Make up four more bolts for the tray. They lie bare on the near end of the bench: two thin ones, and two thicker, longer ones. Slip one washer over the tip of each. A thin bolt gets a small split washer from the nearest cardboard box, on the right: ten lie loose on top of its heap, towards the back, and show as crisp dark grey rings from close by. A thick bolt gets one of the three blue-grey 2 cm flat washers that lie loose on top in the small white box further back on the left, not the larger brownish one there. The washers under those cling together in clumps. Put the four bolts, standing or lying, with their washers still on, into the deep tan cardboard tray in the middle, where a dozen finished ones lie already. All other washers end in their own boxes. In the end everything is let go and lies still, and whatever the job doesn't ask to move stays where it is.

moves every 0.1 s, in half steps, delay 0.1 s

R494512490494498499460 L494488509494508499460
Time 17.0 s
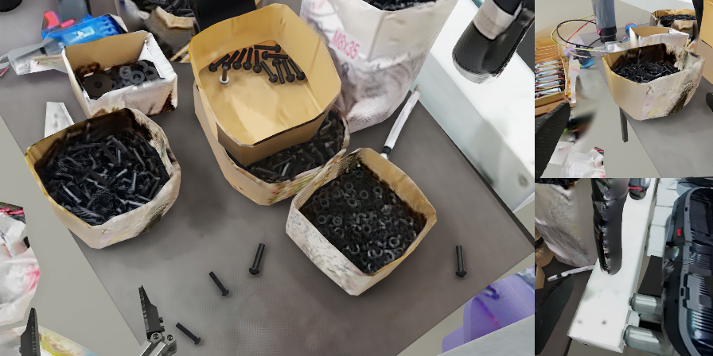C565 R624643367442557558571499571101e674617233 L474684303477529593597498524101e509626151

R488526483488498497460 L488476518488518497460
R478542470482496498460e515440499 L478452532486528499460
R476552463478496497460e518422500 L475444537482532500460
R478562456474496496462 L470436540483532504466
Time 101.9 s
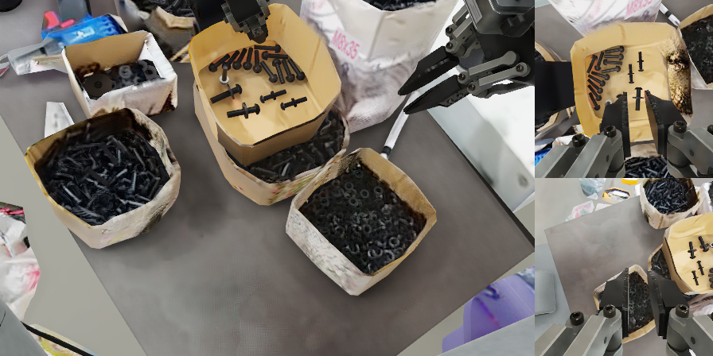C565 R544638333443581486476500597018e664545306 L515658363531594514541500409014e454541283

hold
hold
hold
hold
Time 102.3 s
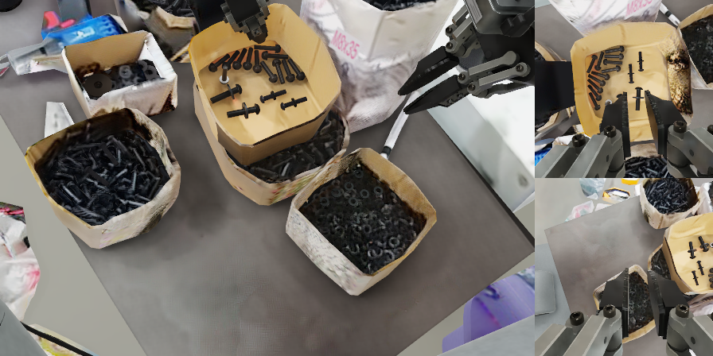C565 R544638333443581486476500597018e664545306 L515658363531594514541500409014e454541283

hold
hold
hold
hold
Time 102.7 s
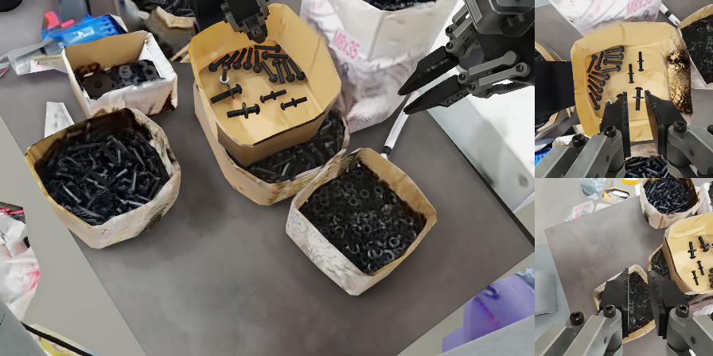C565 R544638333443581486476500597018e664545306 L515658363531594514541500409014e454541283

done
